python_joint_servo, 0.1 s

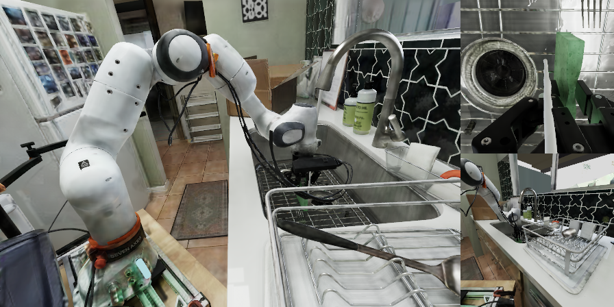R joints -8 37 -12 -106 13 143 -73, 602 -215 92, 0 0 -100, -70 71 0, 25. Camera -52 -550 626, 60 67 -43, 70 -70 -12
arm.servo_j([-0.144, 0.645, -0.205, -1.854, 0.230, 2.495, -1.281])
arm.gripper.move(0.025)

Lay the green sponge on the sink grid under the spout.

arm.gripper.move(0.054)
